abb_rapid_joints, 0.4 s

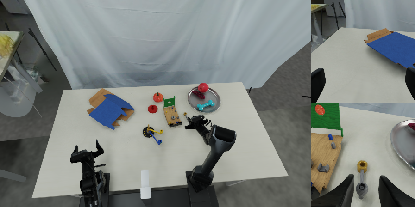R joints -48 112 -29 -43 -53 9, 389 -301 64, 85 26 -46, 30 -95 2, 30. L joints 14 1 -1 -1 21 2, 170 334 171, 92 30 -25, 31 -95 -2, 100. Camera -149 -11 1054, 56 -4 -83, -3 -100 3
T_ROB_R: MoveAbsJ [-48.1,111.6,-29.0,-43.0,-52.6,9.0], vmax, fine, tool0;
T_ROB_R: g_MoveTo 29.9;
T_ROB_L: MoveAbsJ [13.5,1.5,-1.4,-0.6,20.6,1.9], vmax, fine, tool0;
T_ROB_L: g_MoveTo 99.8;

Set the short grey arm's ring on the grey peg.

T_ROB_R: MoveAbsJ [-31.0,98.6,-40.7,-24.1,-4.8,11.3], vmax, fine, tool0;
T_ROB_R: g_MoveTo 34.4;
